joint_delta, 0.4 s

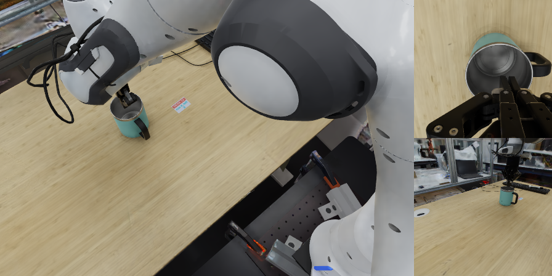R joints 19 31 -5 -110 6 143 -80, 612 154 142, 2 1 -100, -100 3 -2, 5. Camera 117 286 842, 35 -29 -89, -64 -77 0

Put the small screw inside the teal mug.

R495564506541497514483496
